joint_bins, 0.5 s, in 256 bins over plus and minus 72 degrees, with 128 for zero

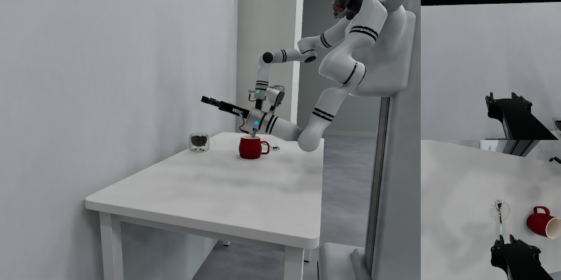R joints 49 88 -122 -59 71 72 -152, 407 -206 94, 9 18 -98, 2 98 18, 23. L joints -25 -120 152 10 -75 86 2, 481 271 249, 95 -7 30, -3 -99 -12, 62. Camera 191 1197 307, 29 -94 -19, -95 -30 0

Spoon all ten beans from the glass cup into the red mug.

125 135 144 130 114 137 123 98 128 128 128 128 128 128 128 255
